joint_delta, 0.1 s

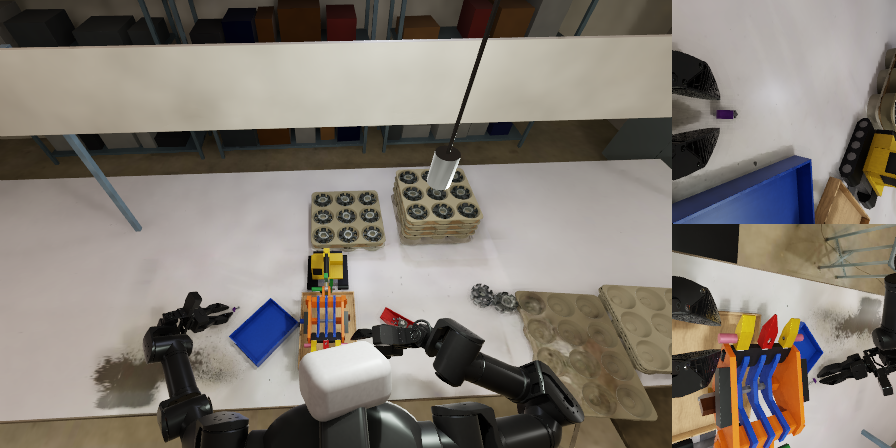R joints -21 -63 16 -159 -39 61 39, 298 -55 253, 21 69 -70, 97 -5 24, 23. L joints -26 32 15 -52 -16 2 -78, 534 422 28, 50 -60 -63, -77 -64 0, 28. Camera -57 16 1258, 64 -3 -77, -5 -100 0

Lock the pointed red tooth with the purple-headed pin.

R500500500500500500500501 L488494490519495492510501
